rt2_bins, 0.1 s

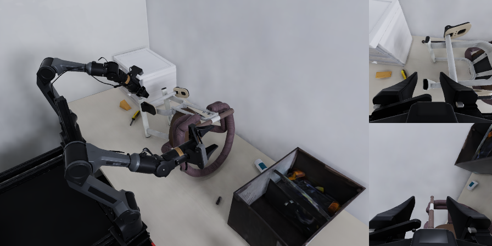R 336 -335 328, 100 -4 6, 5 -27 -96, 73. L 359 200 245, 65 4 -76, 7 -100 1, 51. Camera -182 -852 953, 48 63 -61, 79 -61 0

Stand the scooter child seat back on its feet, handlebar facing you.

0 128 128 128 128 128 128 64 120 136 128 126 125 128 121
